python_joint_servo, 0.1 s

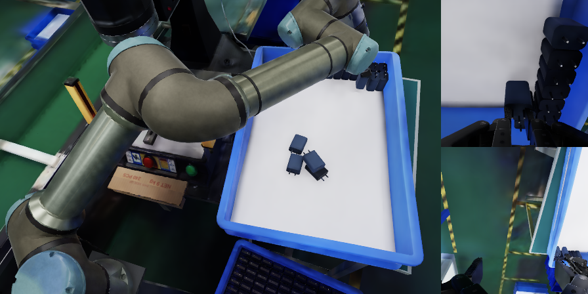R joints 46 -127 110 -95 -70 -41, 375 -437 422, 49 0 -87, -3 100 -1, 87. L joints 53 -30 42 -122 -114 45, 752 -151 85, 0 -49 -87, 100 7 -4, 19. Camera 76 -3 740, 44 26 -86, 28 -95 -14
right.servo_j([0.797, -2.221, 1.924, -1.667, -1.227, -0.717])
right.gripper.move(0.087)
left.servo_j([0.924, -0.516, 0.736, -2.124, -1.986, 0.793])
left.gripper.move(0.019)

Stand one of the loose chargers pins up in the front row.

left.servo_j([0.924, -0.499, 0.712, -2.117, -1.986, 0.793])
left.gripper.move(0.000)
